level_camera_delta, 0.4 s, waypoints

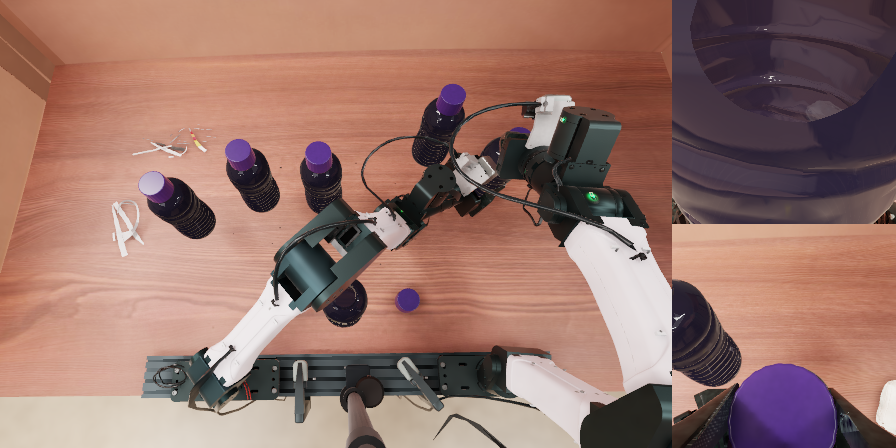R 307 579 339, 6 64 77, 100 0 -7, 46. L 303 709 337, 88 17 45, 45 -1 -89, 75. Camera 787, -2 95 31, 100 2 0

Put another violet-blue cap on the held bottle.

R501499502499500500495 L500500500500500500494
